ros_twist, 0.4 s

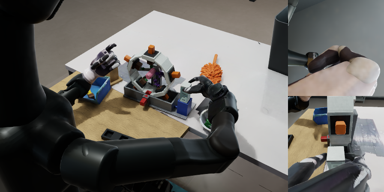R 572 -127 140, -9 91 -42, 100 9 -2, 31, tips -14 87 168, -12 133 175, -20 99 121, -39 101 117, -57 106 111. L 426 106 297, -21 -65 73, 95 3 30, 42, tips 8 95 165, 7 156 177, 24 114 117, 31 107 108, 55 106 110. Camera -214 -485 834, 62 44 -65, 57 -82 -2

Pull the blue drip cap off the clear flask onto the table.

right_twist: {linear: {x: -0.020, y: -0.020, z: 0.121}, angular: {x: 0.01, y: 0.01, z: 0.00}}
right_gripper: {position: 0.000}
right_thumb: {thumb_x: 0.000, thumb_y: 0.000, thumb_z: 0.000}
right_index: {index_x: 0.000, index_y: 0.000, index_z: 0.000}
right_middle: {middle_x: 0.000, middle_y: 0.000, middle_z: 0.000}
right_ring: {ring_x: 0.000, ring_y: 0.000, ring_z: 0.000}
right_little: {little_x: 0.000, little_y: 0.000, little_z: 0.000}
left_twist: {linear: {x: -0.001, y: 0.000, z: 0.001}, angular: {x: -0.01, y: 0.00, z: 0.00}}
left_gripper: {position: 0.047}
left_thumb: {thumb_x: 0.000, thumb_y: 0.000, thumb_z: 0.000}
left_index: {index_x: 0.000, index_y: 0.000, index_z: 0.000}
left_middle: {middle_x: 0.000, middle_y: 0.000, middle_z: 0.000}
left_ring: {ring_x: 0.000, ring_y: 0.000, ring_z: 0.000}
left_little: {little_x: 0.000, little_y: 0.000, little_z: 0.000}
